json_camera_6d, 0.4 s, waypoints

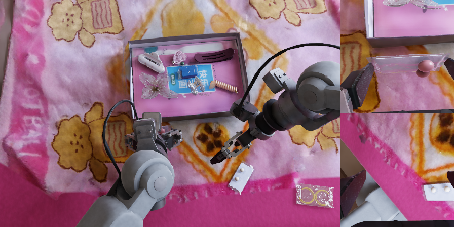R 125 95 968, -51 50 70, 63 -33 70, 100. L -39 46 1050, 1 -21 98, 100 -8 -2, 85. Camera 1055, 0 -34 -94
{"right": {"position": [0.125, 0.095, 0.968], "rotation": [-0.585, -0.797, 0.149, 0.633, -0.334, 0.698], "gripper": 0.100}, "left": {"position": [-0.039, 0.046, 1.050], "rotation": [-0.083, -0.975, -0.207, 0.997, -0.080, -0.022], "gripper": 0.085}}

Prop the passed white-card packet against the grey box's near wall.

{"right": {"position": [0.149, 0.118, 0.982], "rotation": [-0.726, -0.674, 0.138, 0.630, -0.571, 0.526], "gripper": 0.100}, "left": {"position": [-0.044, 0.029, 1.086], "rotation": [-0.076, -0.985, -0.155, 0.996, -0.082, 0.033], "gripper": 0.075}}
